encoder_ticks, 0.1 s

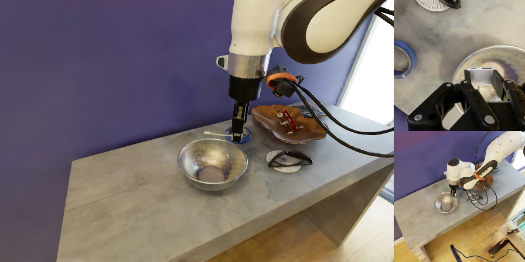R joints 28 32 15 -107 -15 139 12, 477 436 134, 3 0 -100, -67 74 -2, 37. Camera 145 751 425, 74 -41 -53, -50 -87 -2
2368,2413,2224,835,1873,3629,2180,37

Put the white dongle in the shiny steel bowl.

2409,2469,2227,912,1881,3592,2212,0
